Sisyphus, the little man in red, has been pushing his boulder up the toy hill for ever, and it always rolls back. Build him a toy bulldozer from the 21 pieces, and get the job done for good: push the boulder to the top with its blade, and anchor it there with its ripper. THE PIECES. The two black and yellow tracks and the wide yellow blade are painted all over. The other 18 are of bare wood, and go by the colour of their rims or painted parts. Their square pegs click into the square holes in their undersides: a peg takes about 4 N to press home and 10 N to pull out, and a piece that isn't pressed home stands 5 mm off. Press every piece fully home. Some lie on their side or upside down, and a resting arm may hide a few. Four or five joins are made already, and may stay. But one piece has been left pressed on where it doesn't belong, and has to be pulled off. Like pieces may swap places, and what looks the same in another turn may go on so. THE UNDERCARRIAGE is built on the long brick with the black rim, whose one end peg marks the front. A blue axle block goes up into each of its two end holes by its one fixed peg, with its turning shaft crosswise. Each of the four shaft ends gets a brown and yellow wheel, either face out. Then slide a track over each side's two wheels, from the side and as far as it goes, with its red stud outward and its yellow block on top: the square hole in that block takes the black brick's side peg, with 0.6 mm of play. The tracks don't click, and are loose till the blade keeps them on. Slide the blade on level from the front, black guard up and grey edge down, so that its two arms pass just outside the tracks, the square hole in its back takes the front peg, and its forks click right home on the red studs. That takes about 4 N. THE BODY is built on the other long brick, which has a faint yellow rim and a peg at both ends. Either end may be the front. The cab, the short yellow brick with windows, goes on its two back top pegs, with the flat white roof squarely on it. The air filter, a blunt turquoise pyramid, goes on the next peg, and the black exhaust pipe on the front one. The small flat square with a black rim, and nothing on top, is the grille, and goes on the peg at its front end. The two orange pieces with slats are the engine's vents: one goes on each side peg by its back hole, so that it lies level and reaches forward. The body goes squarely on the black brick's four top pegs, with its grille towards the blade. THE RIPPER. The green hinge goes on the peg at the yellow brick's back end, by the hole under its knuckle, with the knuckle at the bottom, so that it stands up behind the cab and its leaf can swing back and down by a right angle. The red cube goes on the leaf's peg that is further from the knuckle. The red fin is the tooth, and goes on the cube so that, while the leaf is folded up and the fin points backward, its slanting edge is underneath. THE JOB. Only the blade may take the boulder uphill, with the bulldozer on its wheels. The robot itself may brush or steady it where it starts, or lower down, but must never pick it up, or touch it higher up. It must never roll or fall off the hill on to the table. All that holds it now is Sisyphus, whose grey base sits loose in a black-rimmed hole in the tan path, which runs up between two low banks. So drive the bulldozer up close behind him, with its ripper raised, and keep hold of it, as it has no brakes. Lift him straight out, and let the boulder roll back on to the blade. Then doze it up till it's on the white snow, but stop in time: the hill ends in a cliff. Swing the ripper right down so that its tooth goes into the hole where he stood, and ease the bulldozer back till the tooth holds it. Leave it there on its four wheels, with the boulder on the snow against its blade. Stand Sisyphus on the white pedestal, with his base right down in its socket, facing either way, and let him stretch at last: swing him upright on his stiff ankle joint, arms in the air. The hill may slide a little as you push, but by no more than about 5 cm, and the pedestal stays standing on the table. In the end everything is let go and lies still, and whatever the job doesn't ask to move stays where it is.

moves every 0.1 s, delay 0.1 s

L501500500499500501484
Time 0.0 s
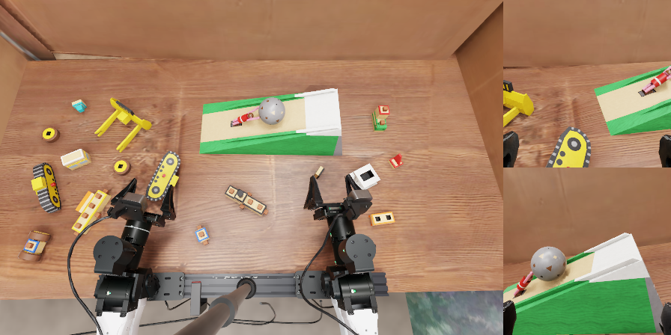C571 R545665305490501600597520509087 L437671303520508598598499480088

L502500500498501502484
L503493499498502503492
L505485498499503505500
L507479498499504507500
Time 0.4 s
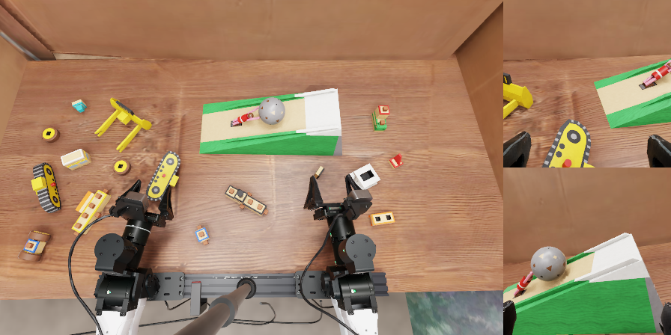C571 R545665305490501600597520509087 L437673303520513597598498480073

L509474498500505509500
L510478499498506510500
L510481499498506511500
L510480500498506512500
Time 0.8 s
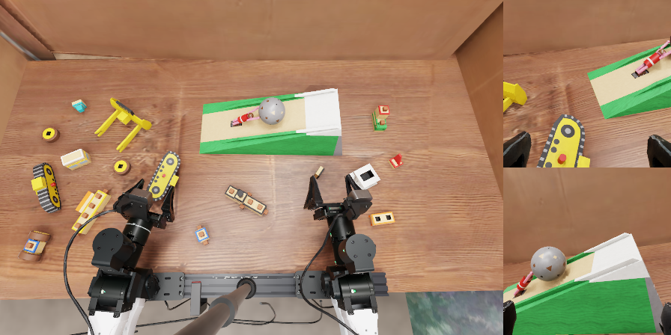C571 R545665305490501600597520509087 L440672302525521595596503474073

L509480501498506512500
L508479502498506512500
L509480502498507512500
L510480502498508513500
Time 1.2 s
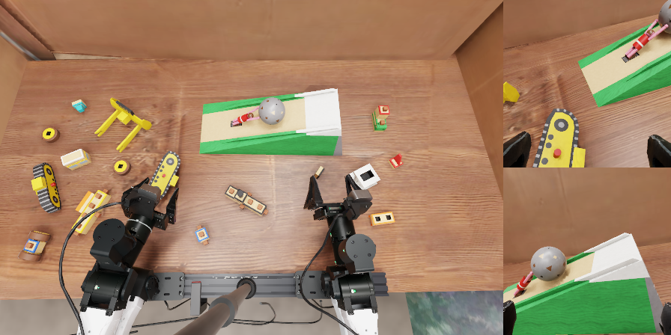C571 R545665305490501600597520509087 L443671302529532590593511466073

L511480503498509513500
L512480504498510514500
L514480504497511515500
L515481505497512516500
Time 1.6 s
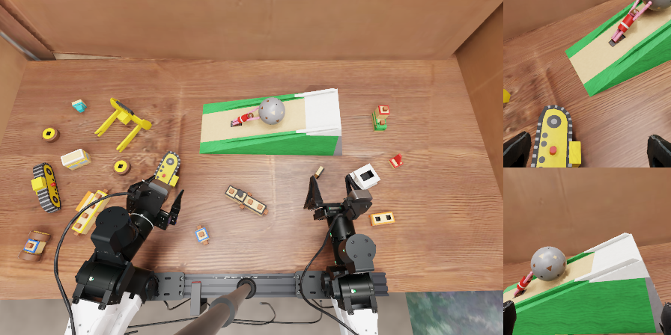C571 R545665305490501600597520509087 L447671302533545583588518455073

L516481506497513517500
L516482507497514517500
L517482507498515517500
L518482508498516517500
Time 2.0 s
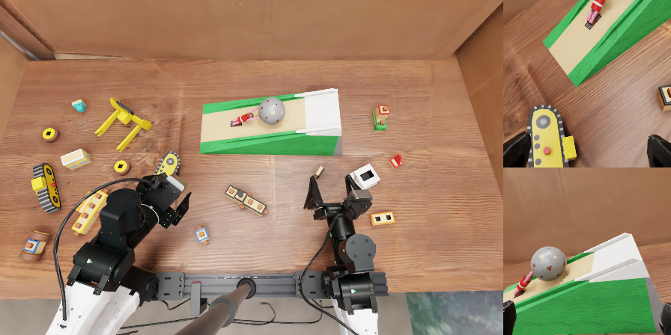C571 R545665305490501600597520509087 L453670302536560572576526441073

L519483508498517516500
L520485509498517516500
L520486508499518515500
L521487508499518515500
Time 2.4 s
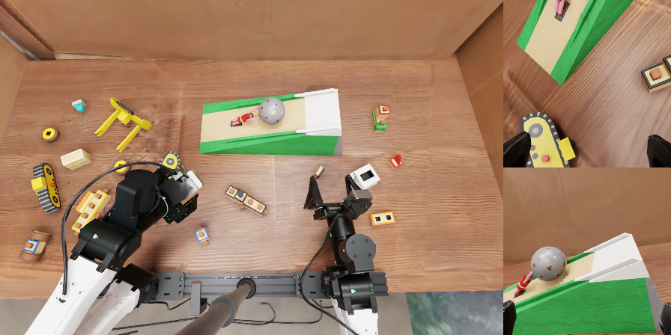C571 R545665305490501600597520509087 L459671302536573558559530425073

L521488508499518515500
L522488509499519514500
L522490509499519514500
L523492509499520513500
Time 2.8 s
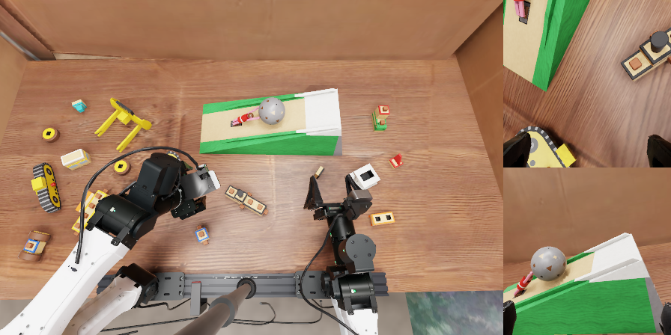C571 R545665305490501600597520509087 L465672303532584544539531413073

L523493508499520513500
L523494507498520512500
L524495507498520512500
L525497507498521511500
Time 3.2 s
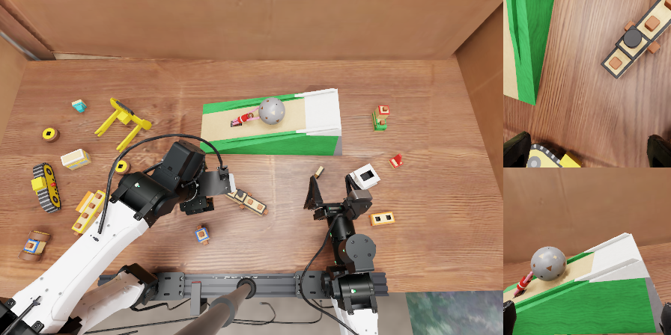C571 R545665305490501600597520509087 L471674303527592530516527405073

L525498506498521511500
L525500505498521510500
L525501504498521510500
L525502503497521510500
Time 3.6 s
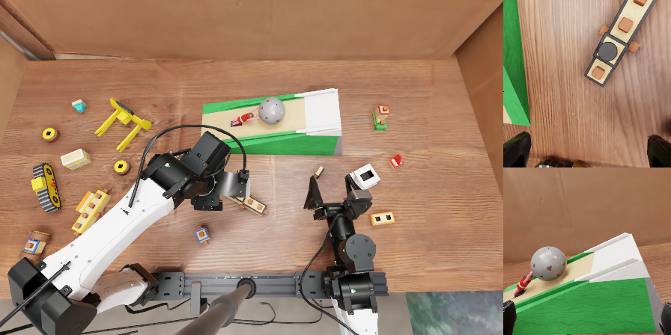C571 R545665305490501600597520509087 L478677302519597518493519402073

L525503503497521510500
L525505503497521509500
L525506502497521509500
L522507500497520508500
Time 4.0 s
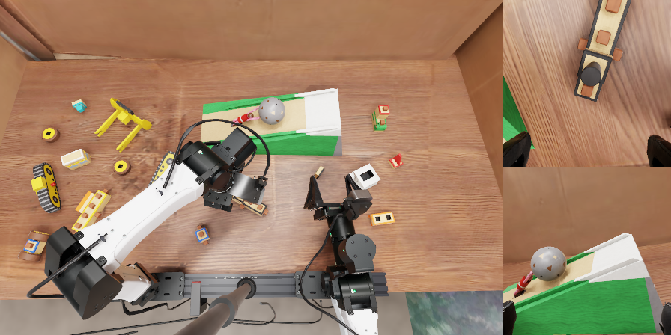C571 R545665305490501600597520509087 L484681301509599507471509405073

L521507501497519506500
L516508501498514504500
L512509503499510502500
L509508502500508501500
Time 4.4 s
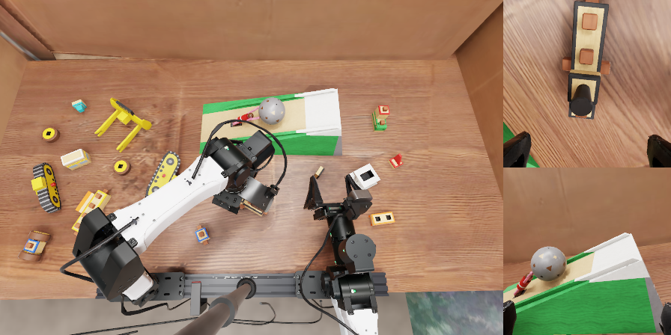C571 R545665305490501600597520509087 L489686299501600500456501410073

L508506503501506501500
L507504502501505501500
L506506502501504500500
L505507503501503500500
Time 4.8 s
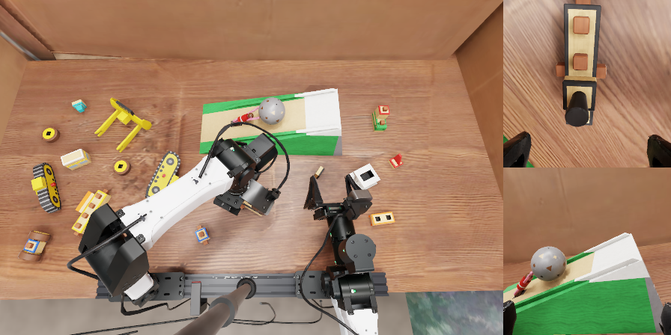C571 R545665305490501600597520509087 L489688299499600499453499412073

L503509501
L501511499499502502500
L500510498499502502500
L500508498499502502500
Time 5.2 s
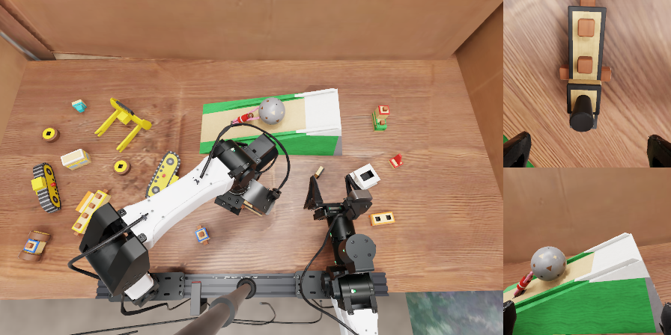C571 R545665305490501600597520509087 L490689299500600500452500412073

L501507499
L501506499
L501506499
L502505500
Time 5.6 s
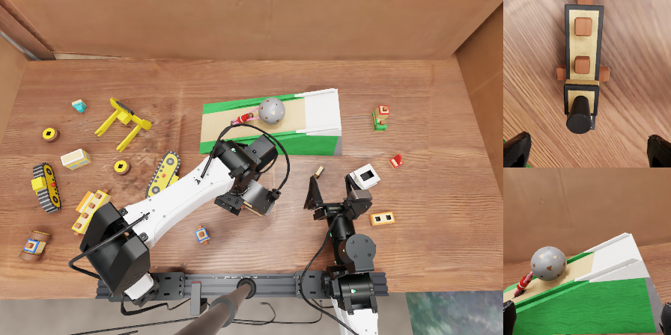C571 R545665305490501600597520509087 L489690299499600499452499412073

L502505500
L502505500
L502504500
L502505500
L502505500
L502504500
L502504500
L502505500
L502505500
L502507501
L502510502
L502514502
L501518502
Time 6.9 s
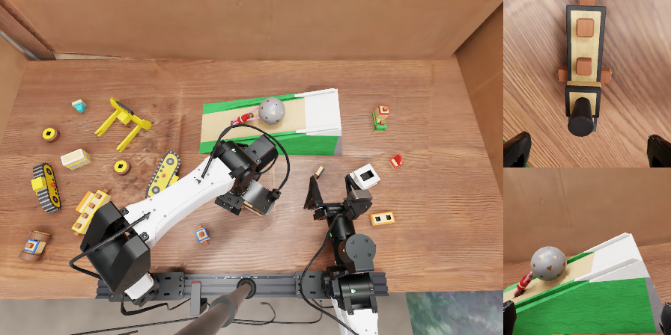C571 R545665305490501600597520509087 L490691299500600499452499412073

L500521504500503501500
L499523505
L499518503499503501500
L498517501
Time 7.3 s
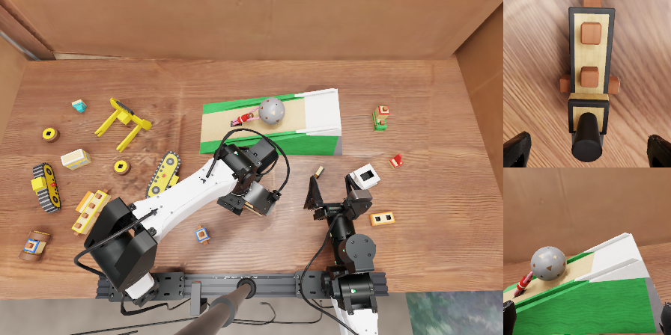C571 R545665305490501600597520509087 L491696300500600500451500413073

L498516502
L498516502
L498512501
L498511502
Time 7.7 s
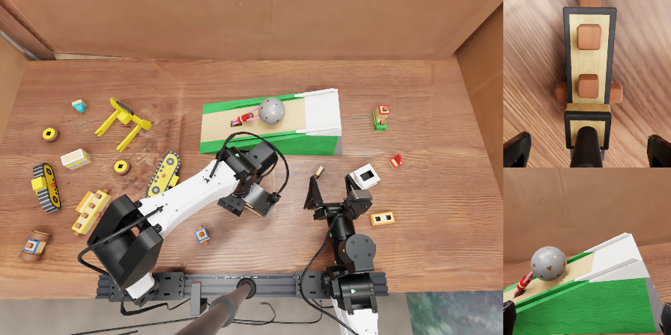C571 R545665305490501600597520509087 L491699300500600500450500413073

L498512502
L498514502
L497515501
L498512502
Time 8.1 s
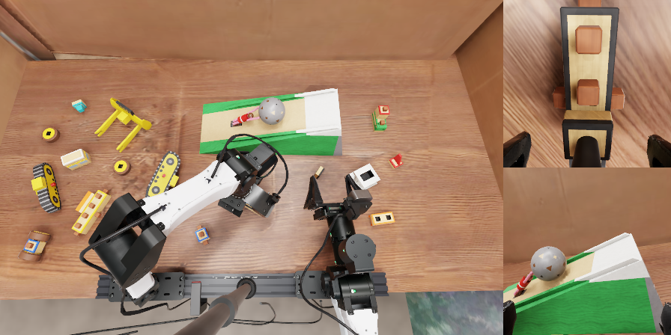C571 R545665305490501600597520509087 L491702300500600500450500414073

L498508502
L498506502
L498505502
L498505502
L498505502
L498505502
L498505502
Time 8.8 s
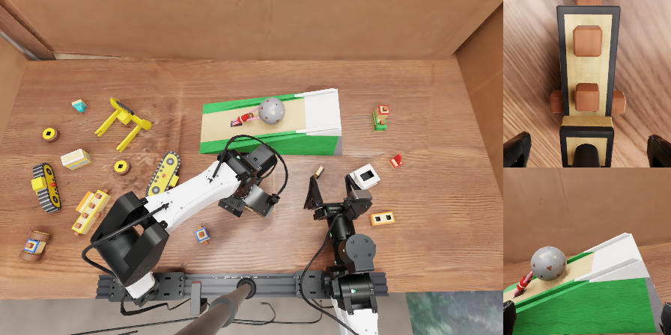C571 R545665305490501600597520509087 L491703300500600499450499414073

L499504501
hold
hold
hold
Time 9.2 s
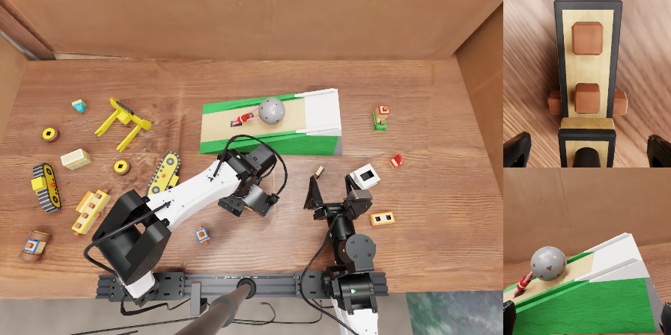C571 R545665305490501600597520509087 L490704300499600499449499414073

L500500500500500500460
L500500500500500500460
L500500500500500500460
L500500500500500500466
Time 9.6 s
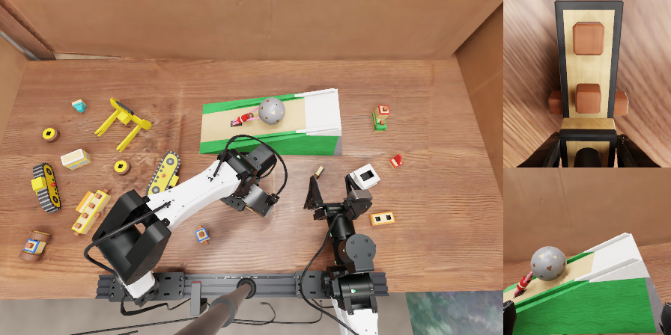C571 R545665305490501600597520509087 L490704301499600499449499414032

L500500500500500501471
L500500500500500501471
L500500500500500500471
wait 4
R499496499500500500484 L502493502501500499490
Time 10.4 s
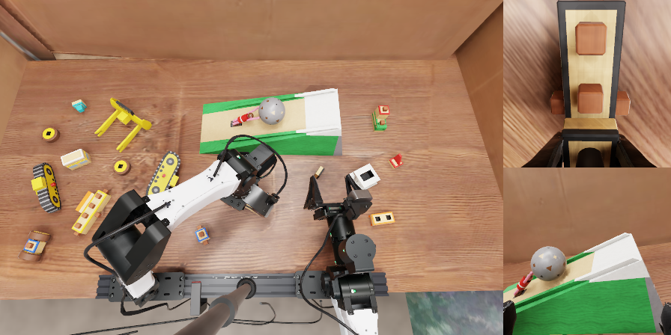C571 R545665305490501600597520509087 L490704301499600499449499414031

R499491499499499501484 L504486505503500498490
R498489499498498501492 L506479506503500497490
R496483498497497502500 L507473507504500496490
R494480497496496503500 L508466508505498494490
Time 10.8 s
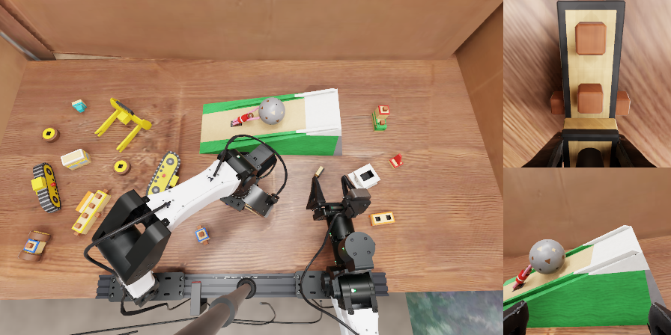C571 R545667305490506599597520509072 L490704300499600498449498414031

R493479498495496504500 L510460510506497490490
R492480498493495504500 L509462511507494485490
R491481498492495505500 L510464512507492480490
R491480497492495505500 L508471508505491478490
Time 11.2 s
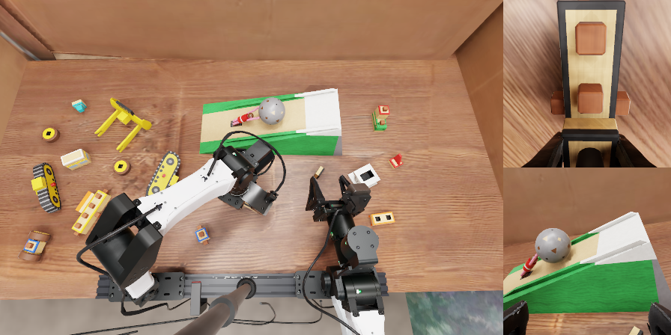C571 R543666304486517598597523510072 L490699302503600501451503413031

R490480497492495506500 L504479501502490478490
R490480497492495506500 L504480499502490477490
R490480497491495507500 L505477499502490476490
R489480497490495507500 L506472499503491474490
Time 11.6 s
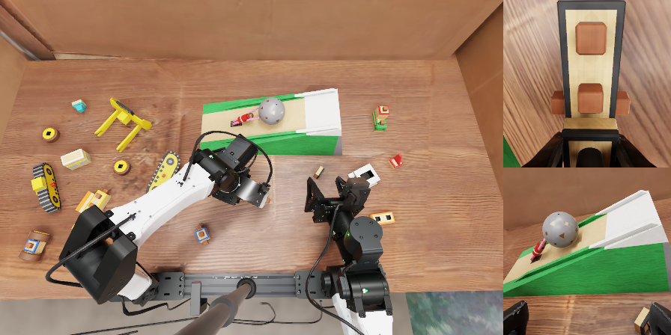C571 R541665303481530593595528511072 L490696305522597508462516409031

R488479497489495508500 L506470500504492473490
R487478496488495509500 L505468498504493472490
R487477496487495509500 L504467497504494471490
R486476496485495510500 L503466495505495471490
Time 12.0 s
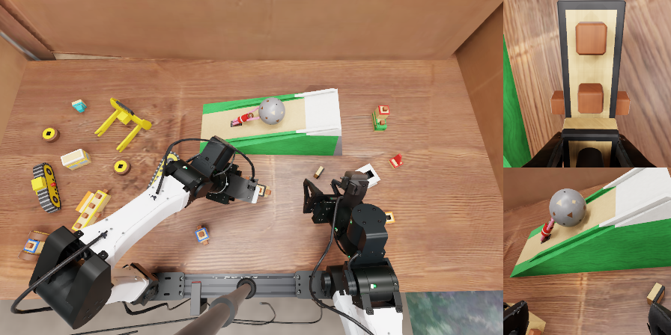C571 R538664301474546585593536509072 L489692307544588517476530408031

R485476496484496510500 L502465494505496471490
R484476496484495511500 L502465493505498471490
R483477497484495512500 L502465493506499471490
R480479500484493512500 L505467496507501472490
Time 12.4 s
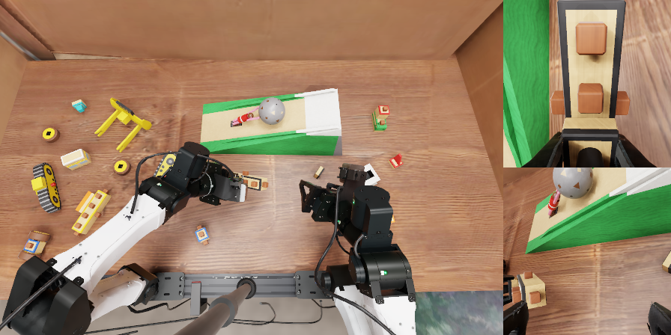C571 R534662298467562571590544503072 L487685308564571529493543410031

R479482503484492513500 L508469499507502473490
R477484505484491513500 L509471500507504473490
R477485506484491514500 L507472498506505474490
R476483508484491515500 L504472492507508475490
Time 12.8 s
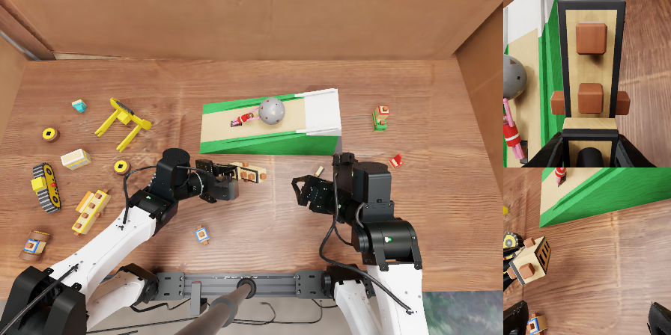C571 R529661298455573551584553497072 L488679312580547538507556417031

R477482510485492516500 L502473488507510477490
R478482512485492517500 L499475481507511479490
R478481513486493518500 L497476477508512481490
R479481515486493519500 L495479473507513484490
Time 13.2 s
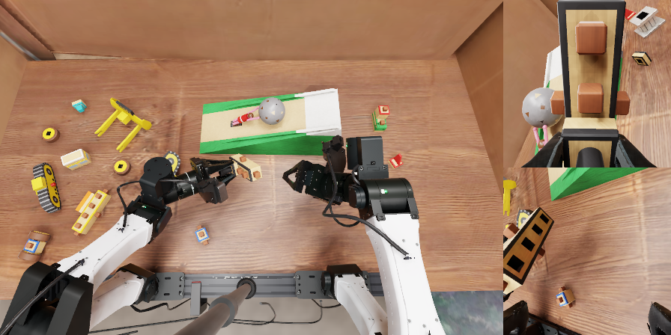C571 R523661301442576529577563487072 L487670312590519539518566427031

R480481516487494519500 L495483473505513487490
R481480519487495519500 L497488475503511491490
R482480520488496520500 L498490479502510493490
R483483519488497520500 L499492484501507495490
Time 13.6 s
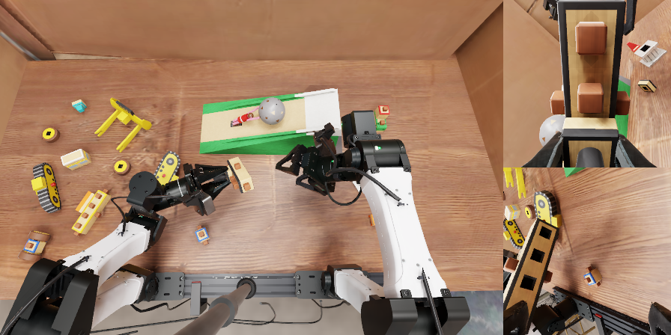C571 R518660305429570510567570475072 L485665305594503533521571433031

R485486516488498521500 L500494489500506497490
R486490509487499521500 L501495492499504498490
R487493504487499521500 L501494495499503498490
R487494501488500521500 L500494496
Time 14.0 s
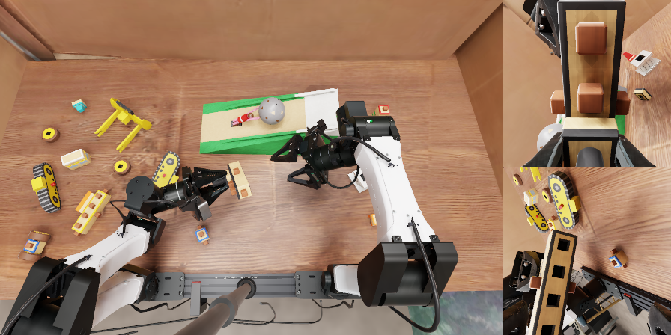C571 R514661307418557495554574460072 L485664303596501529520571433031

R488496500488501521500 L500494497
R490497500487503521500 L500494497
R491500500485504520500 L501494497
R493499503487506519500 L501494497
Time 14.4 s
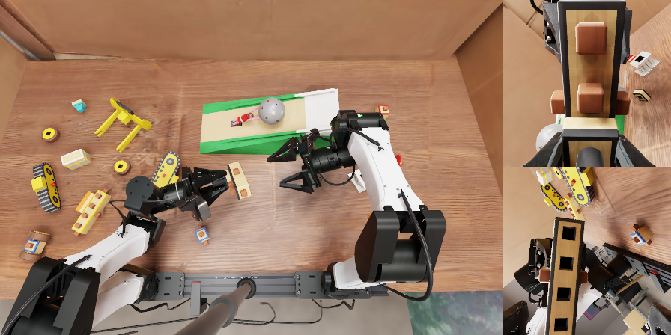C571 R510662305410541487541573446072 L485664303596501529520571432031

R494497505490507517500 L501494497
R491496506494507514500 L501494497
R489496506496506511500 L501494497
R488496505497505509500 L501495497
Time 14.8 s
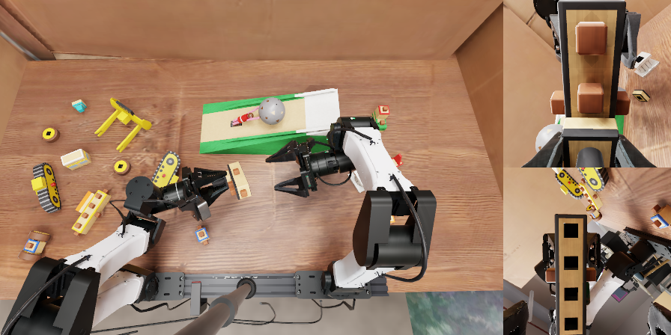C571 R508663305405527487529571436072 L485664303596501528520571432031

R488494503496504507500 L500495498
R487492500496503505500 L500496499
R489489498497502504500 L500496499
R492489497495501504500 L500496500
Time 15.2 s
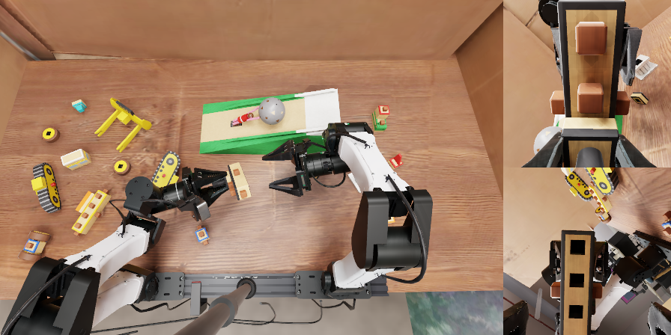C571 R506664306403523490524572435072 L485664302596500527519570431031

R494493499495501504500 L500496500
R496495501498501503500 L500496500
R496496501498501503500 L500496500
R496496500498501503500 L500496500
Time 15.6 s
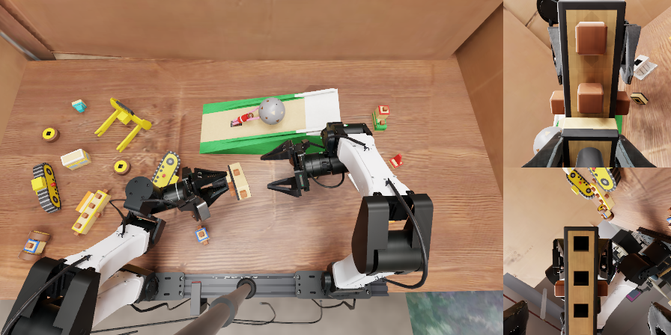C571 R505663306403522490523570432072 L485664302596500527519570431031

R496496499499500503500 L500496500
R496495499499500503500 L500496500
R496495500500500503500 L500497500
R496495500500500503500 L500497500
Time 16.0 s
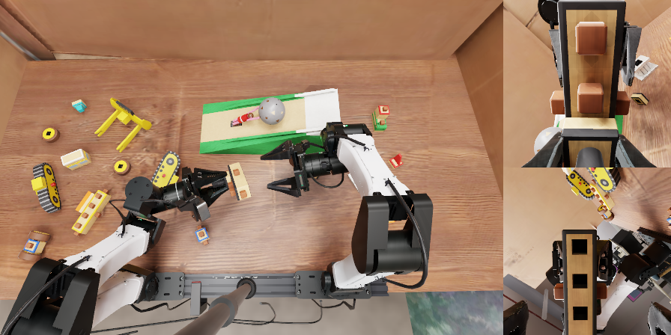C571 R505664306403522490523569432072 L485663302596500527519570431031

R496495500500500503500 L500498500
R496495500500500503500 L500498500
R496495500500500503500
R497495500
R499496501
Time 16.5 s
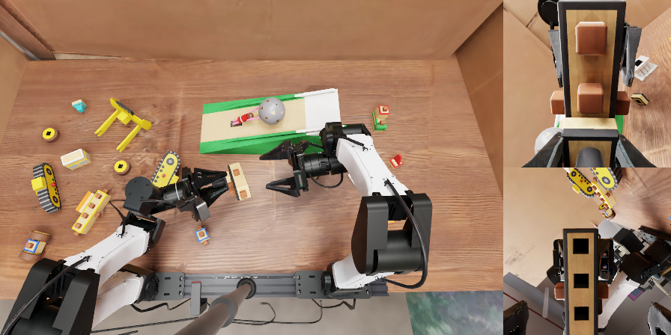C571 R504663306403521490522570432072 L485663302596500527519570432031

R500498501
R500498500
hold
R497497499502500501500
R493495498
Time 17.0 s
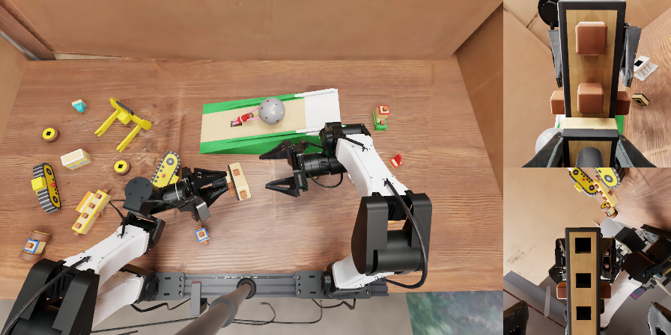C571 R504663306402520490521570432072 L485663302596500527519570432031

R489494496
R487491494499500501500
R483492493495501501500
R480495493493501501500
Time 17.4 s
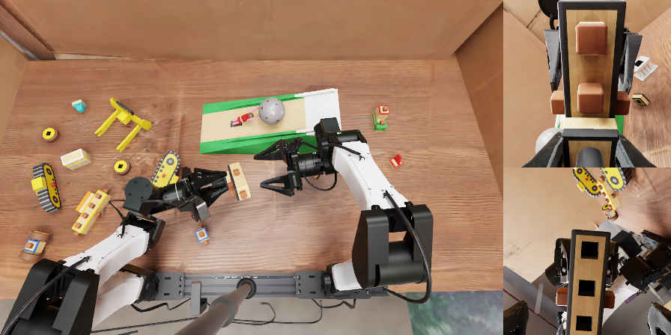C571 R500663306402519491521577440072 L485663302596500527519570432031

R486495492487501499500
R489498492483502498500
R489501496488502498500
R491500495491502498500
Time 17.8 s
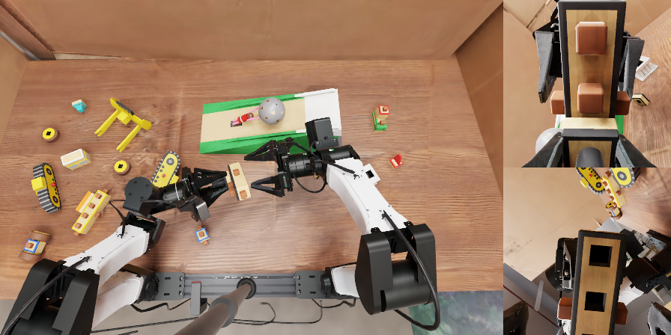C571 R494662305402517490520577439072 L485663302596500527519570432031

R492501495491502498500
R493502498493502497500
R493503498494502497500
R493502499496502497500
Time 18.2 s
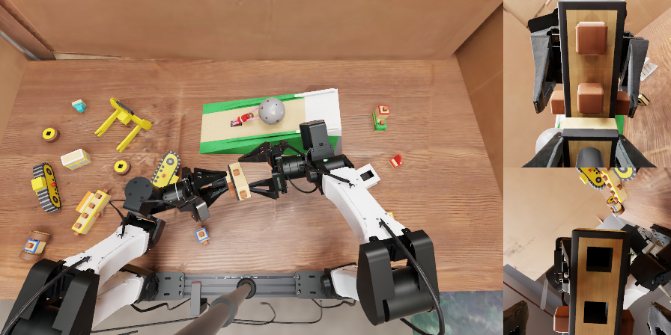C571 R491662304402516489520574435072 L485663302596500527519570432031

R496505500496503497500
R498507502496503497500
R500506502496503497500
R500504502498502497500
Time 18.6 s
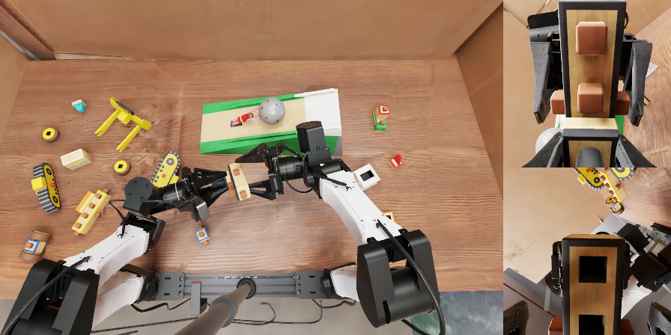C571 R490663304402516489520571432072 L485663302596500527519570432031

R500504502
R500503502
R500503503
R500503503
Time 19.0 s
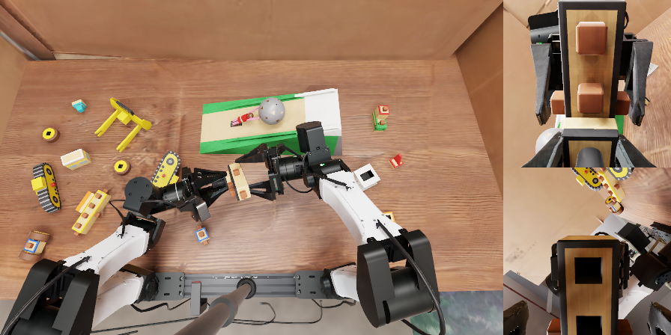C571 R490663304402517489520569431072 L485663302596500527519570432031

R500502503
R500502503
R500502503
R500502503
R500502503
R500502503
R500502503
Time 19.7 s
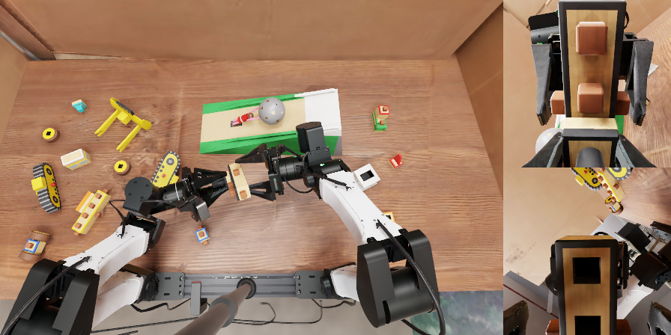C571 R490663304402517489520569430072 L485663302596500527519570432031

R500501503
R500500502
R500499502
R500499502
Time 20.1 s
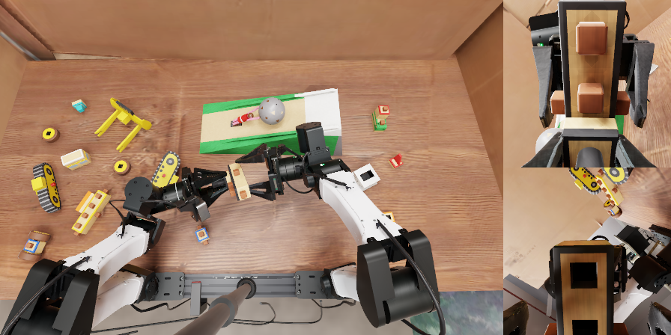C571 R490664304402518490520569430072 L485663302596500527519570432031

R499498502
R499498502
R500498502501500500460
R500498502501500501460
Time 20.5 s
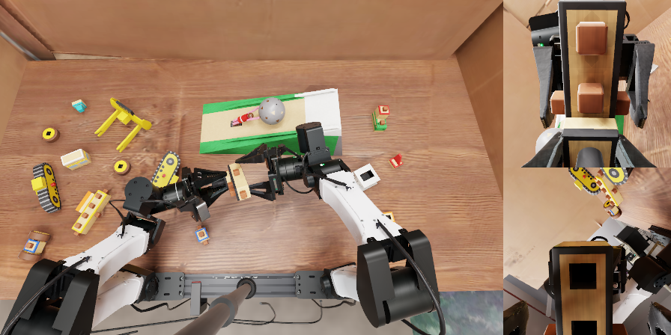C571 R490664304402519490520569431062 L485663302596500527519570432031

R499498502501500501460
R500498502501500500467
R500499501500500500469
R500499501500500500469
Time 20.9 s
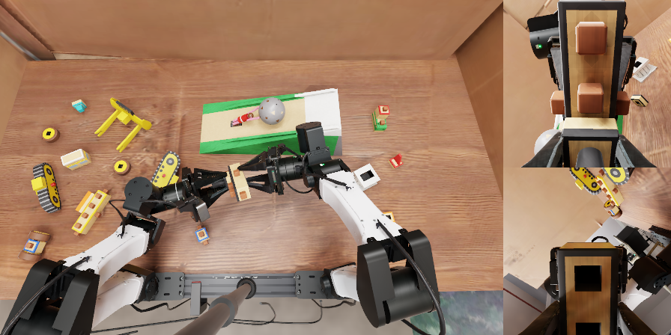C571 R490664304402518490520570431031 L485663302596500526519570432031

R500499501500500500469
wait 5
R500499502
hold
hold
